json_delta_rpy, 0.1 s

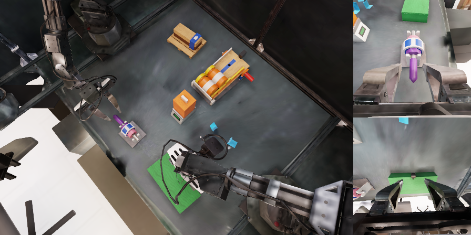R -143 -180 80, 0 -1 -100, -8 -100 1, 60. L -201 133 83, 6 -77 -63, -100 -6 -1, 36. Camera -187 -190 793, 19 22 -96, 74 -67 -1

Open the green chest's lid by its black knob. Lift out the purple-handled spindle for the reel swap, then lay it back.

{"right": {"position": {"x": 0.1, "y": -0.3, "z": -7.2}, "rotation": {"roll": 0.2, "pitch": 0.3, "yaw": -0.4}, "grip": 0.40}, "left": {"position": {"x": 0.0, "y": -3.6, "z": -7.8}, "grip": 0.43}}
